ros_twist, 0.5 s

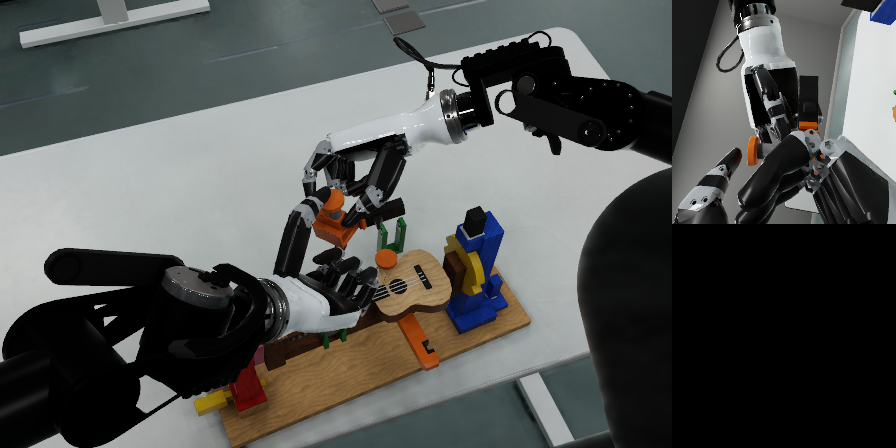R 413 64 252, -67 74 -10, 74 65 -16, 31, tips -46 121 179, -51 175 197, -52 124 145, -72 130 134, -91 136 124. L 404 64 255, 93 -37 2, -5 -20 -98, 83, tips 50 91 184, 50 204 191, 55 125 144, 76 130 135, 96 133 126. Camera -14 172 858, 56 -15 -82, -26 -97 0

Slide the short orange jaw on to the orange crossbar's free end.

right_twist: {linear: {x: 0.000, y: 0.000, z: 0.000}, angular: {x: 0.00, y: 0.00, z: 0.00}}
right_gripper: {position: 0.000}
right_thumb: {thumb_x: 0.000, thumb_y: 0.000, thumb_z: 0.000}
right_index: {index_x: 0.000, index_y: 0.000, index_z: 0.000}
right_middle: {middle_x: 0.000, middle_y: 0.000, middle_z: 0.000}
right_ring: {ring_x: 0.000, ring_y: 0.000, ring_z: 0.000}
right_little: {little_x: 0.000, little_y: 0.000, little_z: 0.000}
left_twist: {linear: {x: 0.004, y: 0.000, z: 0.000}, angular: {x: 0.00, y: 0.00, z: 0.00}}
left_gripper: {position: 0.083}
left_thumb: {thumb_x: 0.000, thumb_y: 0.000, thumb_z: 0.000}
left_index: {index_x: 0.000, index_y: 0.000, index_z: 0.000}
left_middle: {middle_x: 0.000, middle_y: 0.000, middle_z: 0.000}
left_ring: {ring_x: 0.000, ring_y: 0.000, ring_z: 0.000}
left_little: {little_x: 0.000, little_y: 0.000, little_z: 0.000}
